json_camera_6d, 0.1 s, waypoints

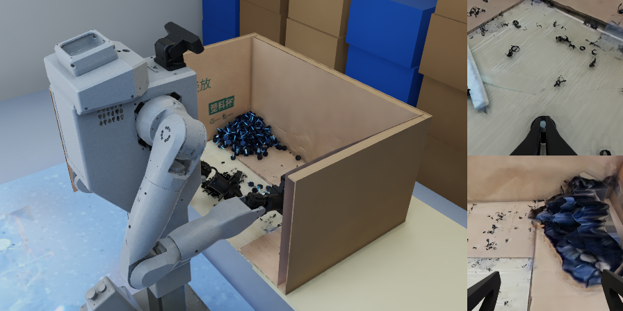R 225 165 1822, 74 -2 67, 60 47 -65, 89. L 39 185 2002, 80 58 15, -25 55 -80, 5. Camera 1305, 0 -83 -56
{"right": {"position": [0.225, 0.165, 1.822], "rotation": [0.303, -0.883, -0.359, 0.599, 0.469, -0.649], "gripper": 0.089}, "left": {"position": [0.039, 0.185, 2.002], "rotation": [0.548, -0.600, -0.583, -0.247, 0.549, -0.798], "gripper": 0.005}}

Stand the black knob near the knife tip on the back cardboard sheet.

{"right": {"position": [0.227, 0.166, 1.820], "rotation": [0.303, -0.883, -0.358, 0.598, 0.469, -0.650], "gripper": 0.089}, "left": {"position": [0.033, 0.150, 1.978], "rotation": [0.544, -0.607, -0.580, -0.245, 0.546, -0.801], "gripper": 0.000}}
